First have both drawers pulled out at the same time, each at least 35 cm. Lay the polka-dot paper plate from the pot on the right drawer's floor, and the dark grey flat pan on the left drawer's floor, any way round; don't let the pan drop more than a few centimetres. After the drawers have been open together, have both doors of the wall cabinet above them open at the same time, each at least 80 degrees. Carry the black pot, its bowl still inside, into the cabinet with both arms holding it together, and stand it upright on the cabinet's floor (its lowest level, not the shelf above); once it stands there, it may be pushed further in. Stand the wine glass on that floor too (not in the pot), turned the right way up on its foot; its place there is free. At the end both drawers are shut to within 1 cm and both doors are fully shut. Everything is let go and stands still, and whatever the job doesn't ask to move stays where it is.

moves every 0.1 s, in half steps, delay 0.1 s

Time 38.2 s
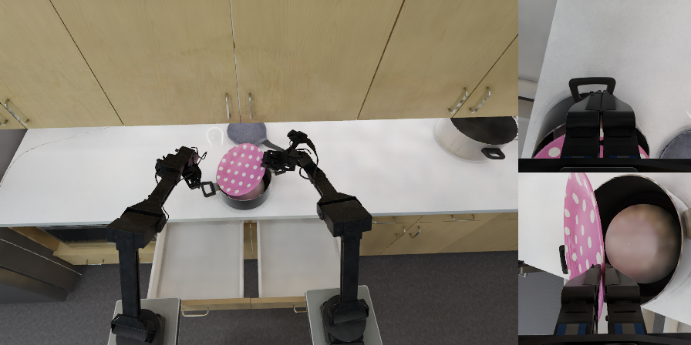C557 R503739415436566538575565512003 L435747403484598513464482592000

R510474507 L496496500
R508478506 L496498500
R506484506
R505486508
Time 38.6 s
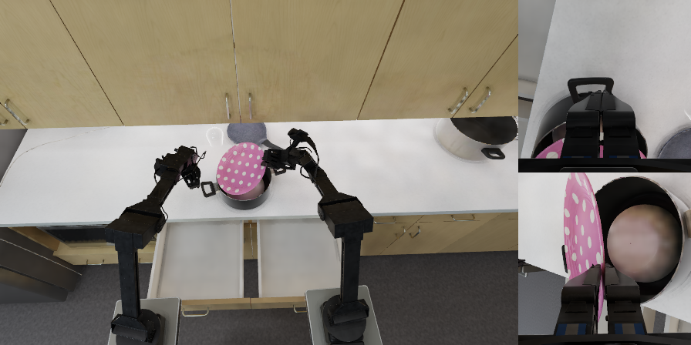C557 R504738415436566539575565512003 L435746403484598513464482592000

R506488506
R506488506
R506488506
R506490506
R504494504
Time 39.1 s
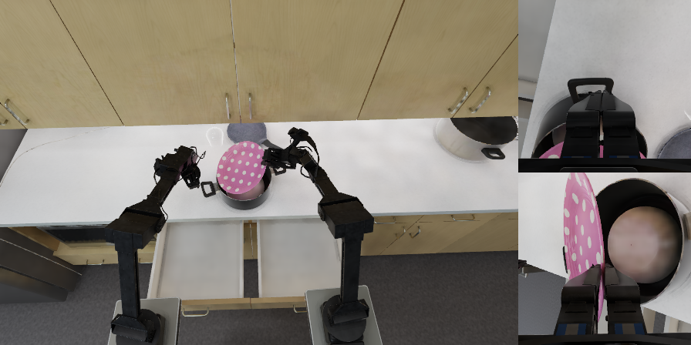C557 R504737415436566539575565513003 L435746403484598513464482592000

hold
hold
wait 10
R527500486494510498498 L506492504506512502500
R554502471488522497498 L509482509512522505500
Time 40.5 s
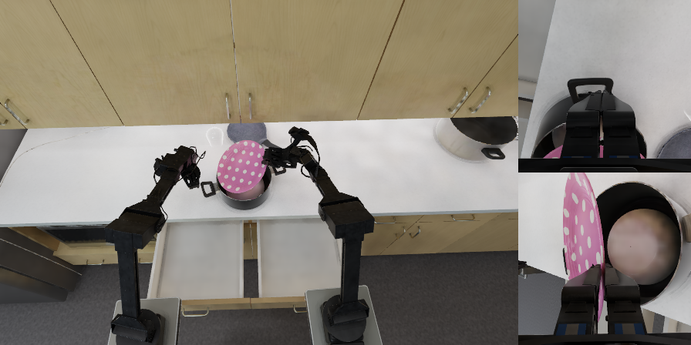C557 R505736415437566540575565512003 L434746403484598515466481592000

R562506468486524497498 L513480509514524505500
R572512467484528495498 L518480507514524505500
R575516461482530495498 L524480508516528505500
R565516460484526497498 L526480508516528505500
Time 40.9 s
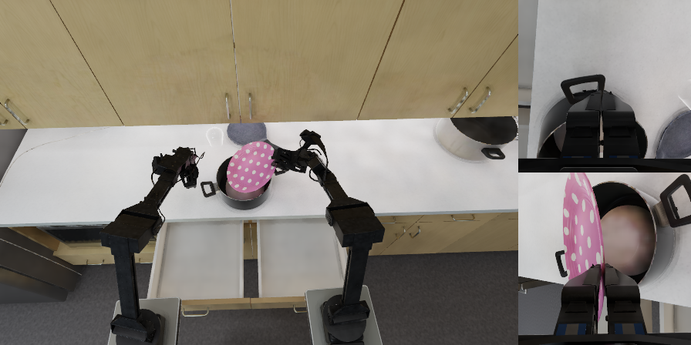C557 R517734410445570545577563495003 L434742405484595525480472594000

R567516458484528497498 L526480508516528505500
R573520457484530497498 L526480508516528507500
R567518460486528497498 L524482506514526507500
R567522454486530497498 L526480506514528507500
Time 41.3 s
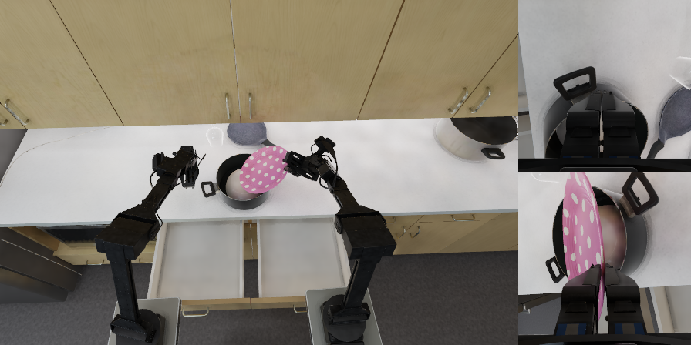C557 R530734404456574550575562475003 L437738406485592538498462592000

R567526448484532497498 L528480506516530507500
R559526450486528497498 L524482506514526507500
R558530444488530497498 L528478508515528509500
R554536435486532495498 L529478510517532511500
